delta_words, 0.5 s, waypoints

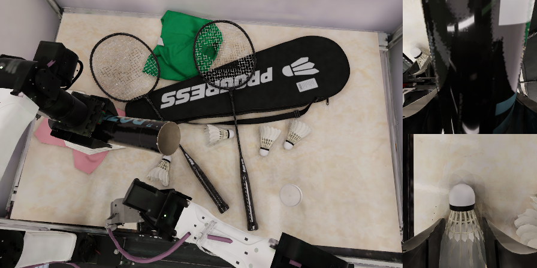R -111 754 -19, -40 92 -5, -12 1 99, 43. L -225 598 166, 13 99 -4, 28 1 96, 62. Camera 776, -1 97 26, 100 1 0

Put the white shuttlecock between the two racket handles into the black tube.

R right 17 up 58 away 5 tipaway 2 tipright 1 close 5 L right 0 close 41
